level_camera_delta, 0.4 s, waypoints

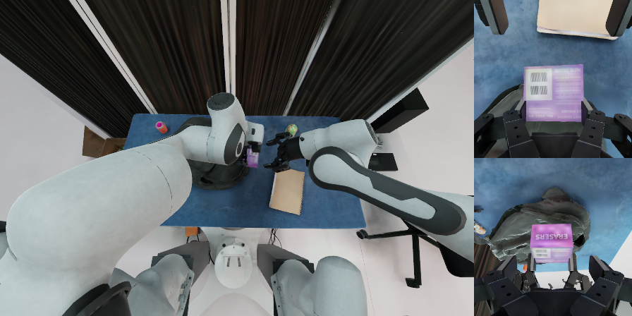R 125 627 258, -66 74 11, -17 -1 -99, 85. L 49 670 272, 25 97 -5, -16 -1 -99, 58. Camera 848, 1 93 36, 100 -1 0

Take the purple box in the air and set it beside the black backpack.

R465558507500499499501 L500500500500500500460
